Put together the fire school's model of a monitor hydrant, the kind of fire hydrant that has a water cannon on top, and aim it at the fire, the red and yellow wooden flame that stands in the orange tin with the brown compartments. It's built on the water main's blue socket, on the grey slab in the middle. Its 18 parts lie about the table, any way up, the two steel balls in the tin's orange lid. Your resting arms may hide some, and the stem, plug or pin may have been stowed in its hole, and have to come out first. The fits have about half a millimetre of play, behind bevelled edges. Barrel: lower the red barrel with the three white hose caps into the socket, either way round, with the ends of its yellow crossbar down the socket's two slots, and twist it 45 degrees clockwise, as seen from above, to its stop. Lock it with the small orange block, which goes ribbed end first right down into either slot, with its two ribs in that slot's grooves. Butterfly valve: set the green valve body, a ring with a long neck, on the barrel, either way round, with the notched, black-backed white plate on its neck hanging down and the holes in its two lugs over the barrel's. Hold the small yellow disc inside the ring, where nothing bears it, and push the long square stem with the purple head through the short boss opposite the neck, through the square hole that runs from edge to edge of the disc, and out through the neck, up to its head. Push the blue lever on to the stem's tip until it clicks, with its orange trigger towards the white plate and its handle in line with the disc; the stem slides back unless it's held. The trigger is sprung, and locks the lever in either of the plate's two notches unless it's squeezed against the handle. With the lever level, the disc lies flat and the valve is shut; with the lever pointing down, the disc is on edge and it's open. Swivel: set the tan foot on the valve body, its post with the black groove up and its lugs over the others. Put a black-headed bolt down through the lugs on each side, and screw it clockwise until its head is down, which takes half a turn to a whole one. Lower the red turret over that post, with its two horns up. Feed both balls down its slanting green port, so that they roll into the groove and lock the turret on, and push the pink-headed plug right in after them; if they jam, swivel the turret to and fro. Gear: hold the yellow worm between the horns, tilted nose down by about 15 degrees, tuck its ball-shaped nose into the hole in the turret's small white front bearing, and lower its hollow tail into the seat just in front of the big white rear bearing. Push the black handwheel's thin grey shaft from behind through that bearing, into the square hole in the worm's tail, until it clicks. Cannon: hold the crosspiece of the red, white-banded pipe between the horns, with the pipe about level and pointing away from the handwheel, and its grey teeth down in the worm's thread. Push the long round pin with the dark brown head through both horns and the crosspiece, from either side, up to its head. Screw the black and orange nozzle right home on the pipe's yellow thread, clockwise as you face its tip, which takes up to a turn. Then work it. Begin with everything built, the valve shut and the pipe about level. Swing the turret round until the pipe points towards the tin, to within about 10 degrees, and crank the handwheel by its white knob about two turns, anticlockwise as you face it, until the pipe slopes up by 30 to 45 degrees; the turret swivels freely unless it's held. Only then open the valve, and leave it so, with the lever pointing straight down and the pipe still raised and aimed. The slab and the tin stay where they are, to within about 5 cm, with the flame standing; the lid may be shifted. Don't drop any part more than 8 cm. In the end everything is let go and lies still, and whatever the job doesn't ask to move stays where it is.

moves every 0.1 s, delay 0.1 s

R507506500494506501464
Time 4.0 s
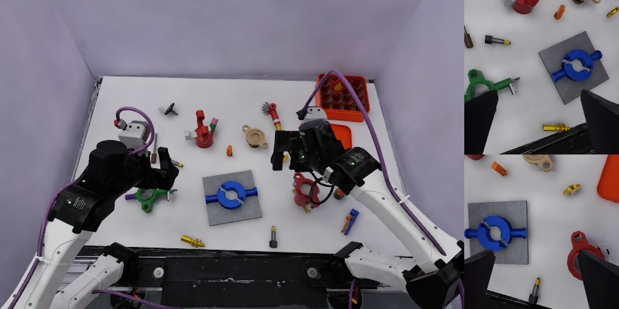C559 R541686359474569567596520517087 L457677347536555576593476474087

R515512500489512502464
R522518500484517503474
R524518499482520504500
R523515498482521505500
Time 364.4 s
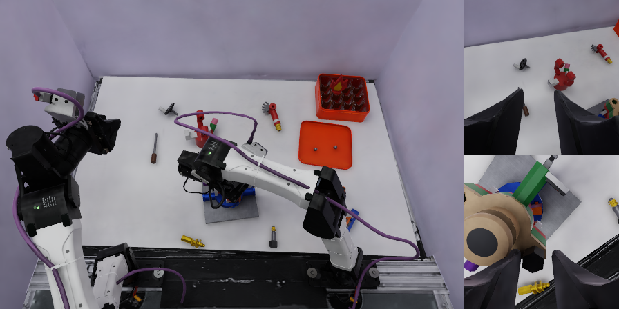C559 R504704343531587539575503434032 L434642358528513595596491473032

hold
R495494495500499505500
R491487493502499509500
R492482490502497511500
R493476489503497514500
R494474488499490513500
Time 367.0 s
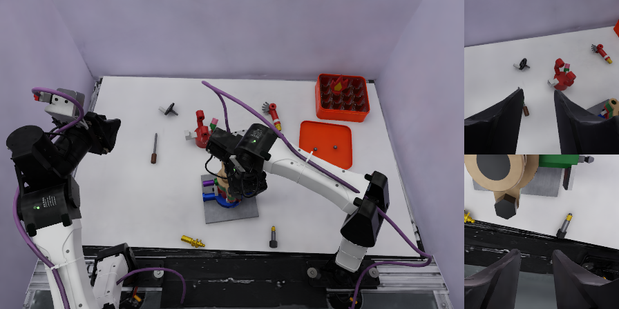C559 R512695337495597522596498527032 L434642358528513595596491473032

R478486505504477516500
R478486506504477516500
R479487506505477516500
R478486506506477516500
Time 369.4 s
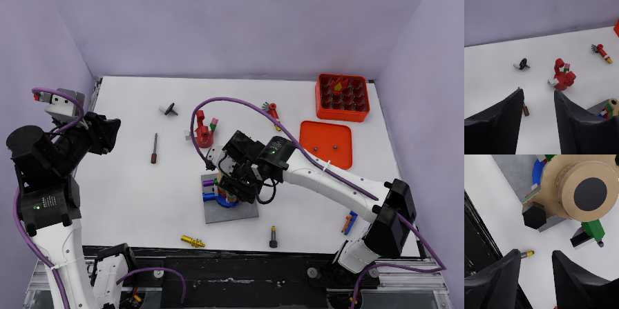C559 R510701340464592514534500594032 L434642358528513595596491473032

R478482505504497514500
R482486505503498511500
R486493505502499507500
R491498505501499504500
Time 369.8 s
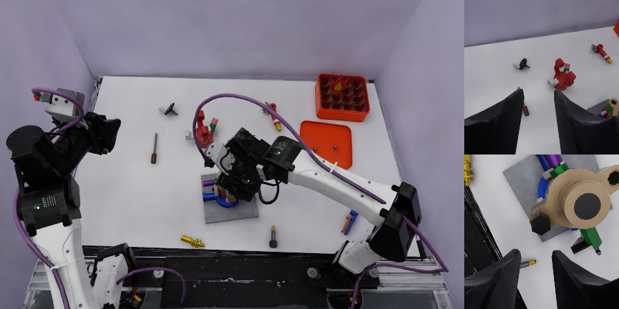C559 R506697340456588514532501595032 L434642358528513595596491473032

R495500504
R498501503
R500502501
R501503500
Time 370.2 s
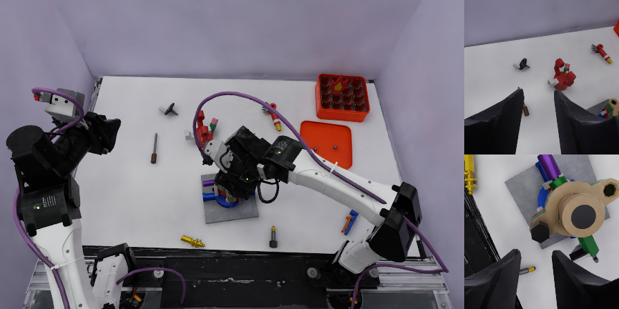C559 R504696341451586515531501595032 L434642358528513595596491473032

R501503500
R501503500
R501503500
R501503500
R501502500
R501502500
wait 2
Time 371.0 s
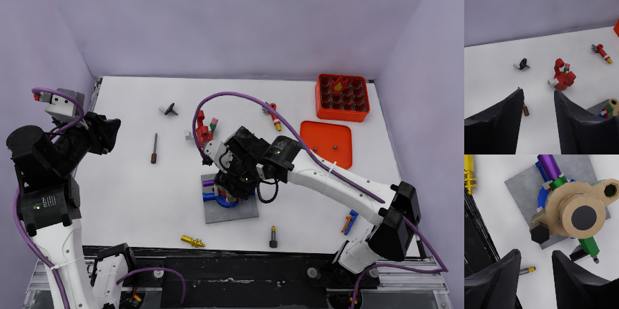C559 R504697341452586514531501595032 L434642358528513595596491473032

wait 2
R497505503501496500500
R494508506502492500500
R493509507502492501500
R491510505501494502500
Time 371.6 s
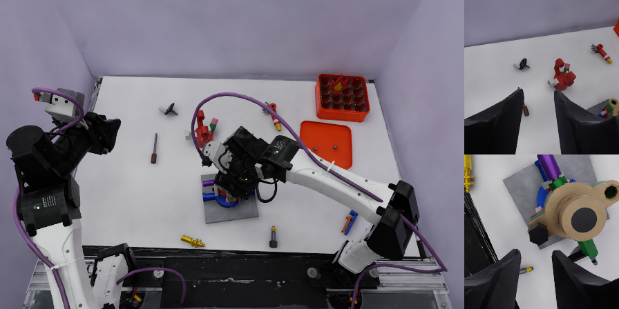C559 R504698342453587514528500596032 L434642358528513595596491473032

R491508503501496502500
R490509501500497502500
R491509500500498502500
R492510499
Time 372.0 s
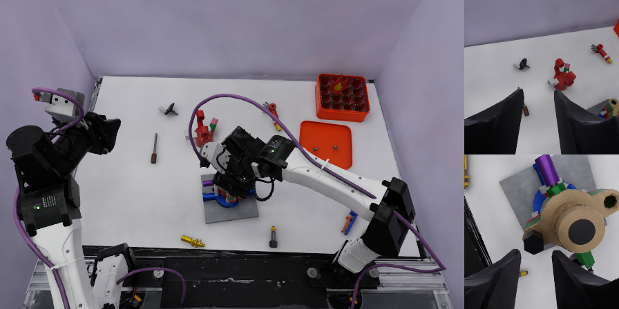C559 R503700343453587513525499597032 L434642358528513595596491473032

R493510499499498501500
R493509499
R493507499
R494504498
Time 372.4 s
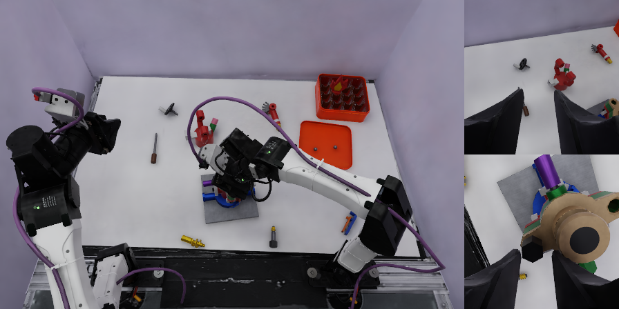C559 R502703344453588512525500597032 L434642358528513595596491473032

R494503498
R494502499
R494502499
R494502499
R494501499
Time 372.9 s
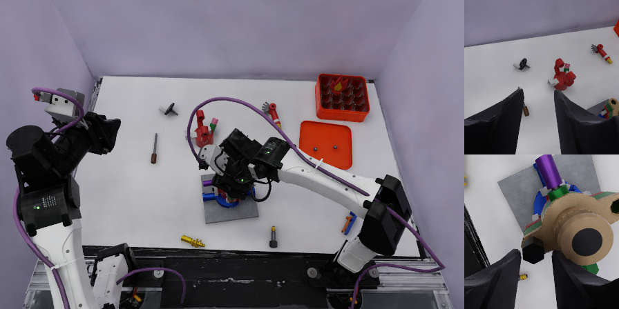C559 R502704344453588512525500597032 L434642358528513595596491473032

R495501499
R496500499
R498500500
hold
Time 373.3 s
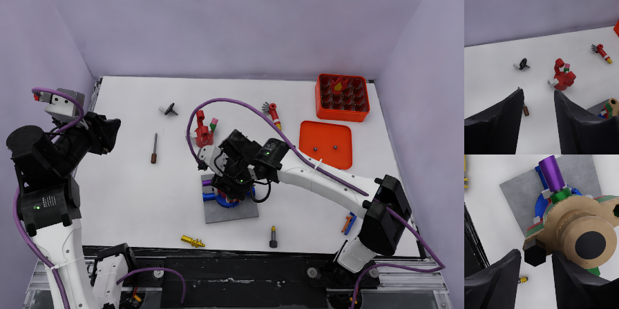C559 R501704343452587511524501597032 L434642358528513595596491473032

R499500500500500501494
R499500500500500501494
R499500500500500500488
R500500499499500500488
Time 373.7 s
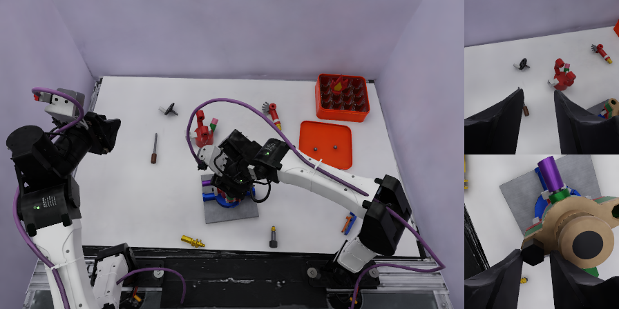C559 R501704343452587512524500597027 L434642358528513595596491473032

R500500499499500500488
R501500500500501499488
R502500500500501499494
R502500500500501499494
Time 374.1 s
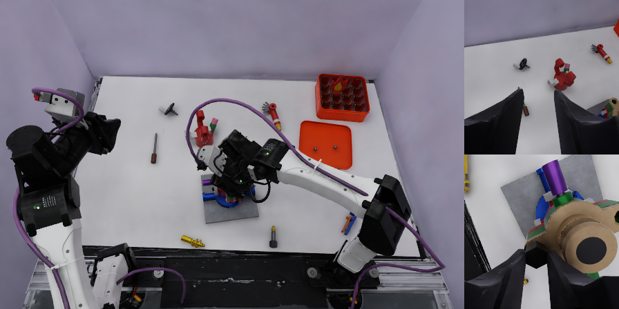C559 R500704343451587511524501597021 L434642358528513595596491473032

R502500501500509500494
R502500501500517500504
R503500502499524500500
R503500503500528500500
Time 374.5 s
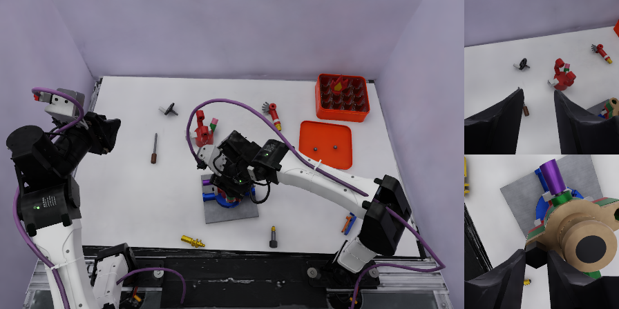C559 R500704343452587514530501596021 L434642358528513595596491473032

R504501503499531500500
R504501503499532500500
R505501504499533501500
R505501504499534501500
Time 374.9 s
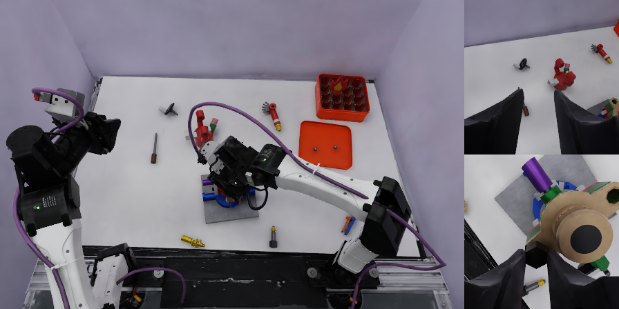C559 R500704343457587525551500586021 L434642358528513595596491473032

R506501504499535501500
R506501503499536501500
R506501503498537501500
R506501503498537501500
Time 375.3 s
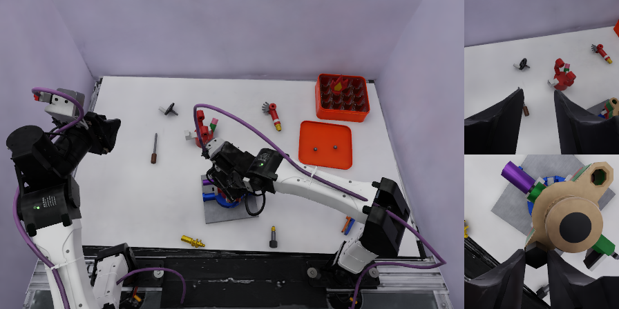C559 R501704344464586536572500570021 L434642358528513595596491473032

R506501503497537500500
R507501502498537500500
R507501502498537500500
R507501502498537501500
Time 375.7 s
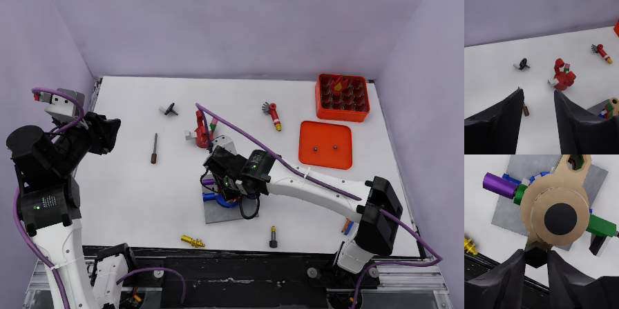C559 R501704344476586544588500548021 L434642358528513595596491473032

R507501502498537501500
R508501502499537501500
R508501502499537501500
R508501502499538501500
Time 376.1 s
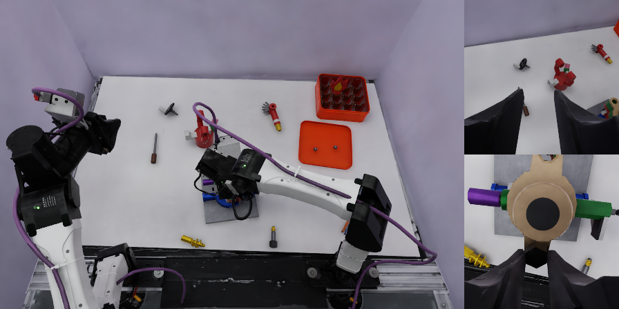C559 R502704343489587548597500522021 L434642358528513595596491473032

R508501502500531501500
R507501501500523501500
R507501501501516501504
R506501501501512500500
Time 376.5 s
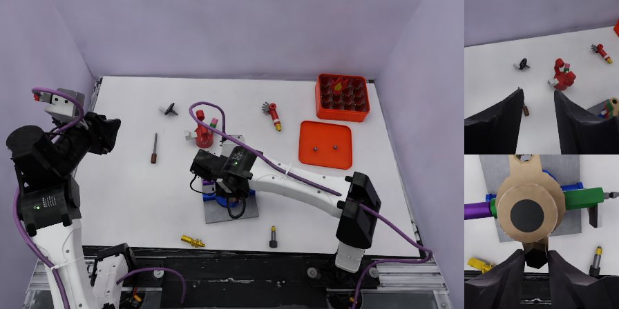C559 R502704343498587549600501502023 L434642358528513595596491473032

R506501501501510499500
R506501501501509499500
R506501501500508499500
R505501501500506499500
